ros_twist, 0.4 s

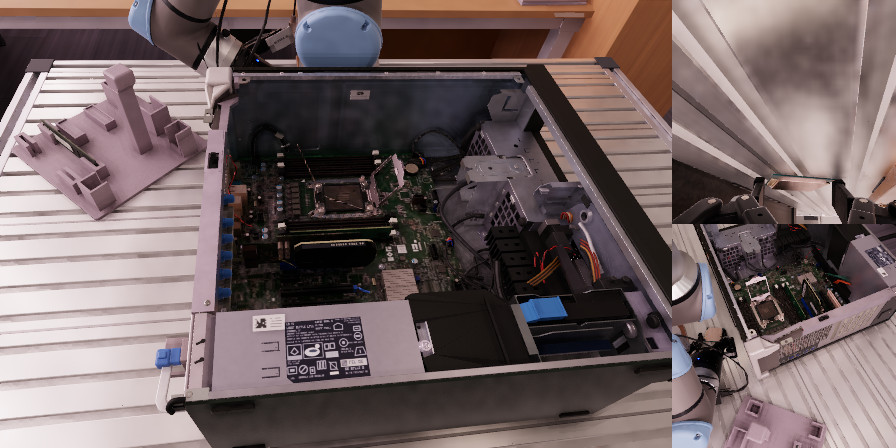R 150 -43 -10, 24 83 -50, -96 28 0, 61. Camera 738 -127 483, -60 13 -79, 12 99 7

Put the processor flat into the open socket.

twist: {linear: {x: 0.002, y: 0.006, z: 0.001}, angular: {x: 0.00, y: 0.00, z: -0.08}}
gripper: {position: 0.060}
